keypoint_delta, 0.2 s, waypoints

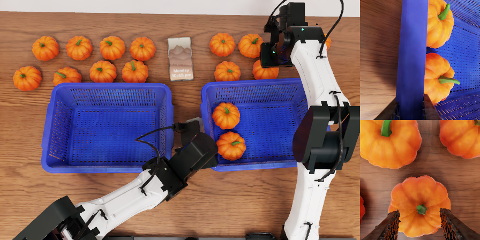R 284 813 498, 0 94 35, 100 -2 4, 36. L 85 804 222, 46 72 53, 82 -56 5, 17. Camera 896, 1 94 35, 100 -1 0

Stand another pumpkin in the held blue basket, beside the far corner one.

R502534503505503493496503494 L500502500484511498511492499
